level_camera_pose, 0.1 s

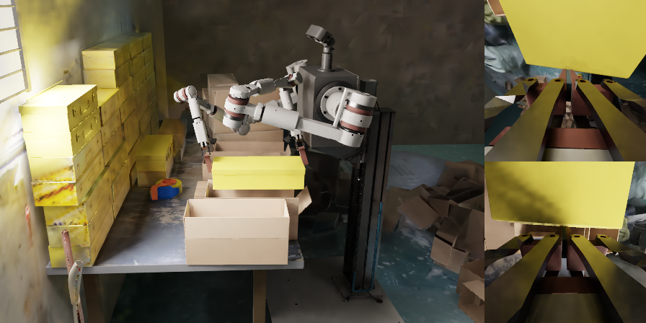R -128 652 1702, 24 92 -32, 3 -34 -94, 0. L 248 618 1699, 29 91 -31, 4 31 95, 0. Camera 922, 0 34 94, 100 0 0
R468663676524592468503466406000 L562655675529591469504531595000

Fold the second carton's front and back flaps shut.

R469663676524592468504466406000 L561655675528591469503531595000
